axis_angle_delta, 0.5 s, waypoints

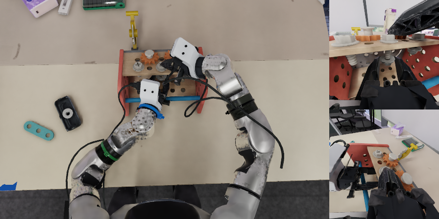R 414 -17 171, 31 81 -50, 93 -36 0, 0. L 398 -9 115, 92 -29 -25, -27 -96 10, 32. Camera 103 -6 847, 26 -1 -97, -2 -100 1

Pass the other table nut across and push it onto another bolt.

right position: 0.0 0.0 0.0
left position: 0.5 0.0 1.5; rotation: -0.30 -0.95 0.11 4.9; gripper: 0.0
